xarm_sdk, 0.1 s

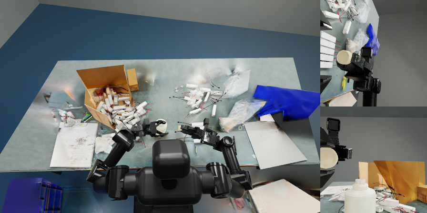R 368 -120 242, 32 94 7, -1 7 -100, 34. L 366 -13 263, 17 -97 -18, -99 -17 0, 71. Camera -95 48 1373, 49 -2 -87, -2 -100 1
right.set_servo_cartesian([368.5, -120.2, 241.8, -86.3, 1.6, -18.8])
right.set_gripper_position(268)
left.set_servo_cartesian([366.0, -13.4, 262.9, 178.8, -79.9, -79.0])
left.set_gripper_position(560)

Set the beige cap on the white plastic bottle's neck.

right.set_servo_cartesian([371.5, -113.0, 247.4, -84.1, 2.8, -18.7])
right.set_gripper_position(0)
left.set_servo_cartesian([370.1, -20.3, 264.5, 181.5, -79.9, -83.6])
left.set_gripper_position(551)
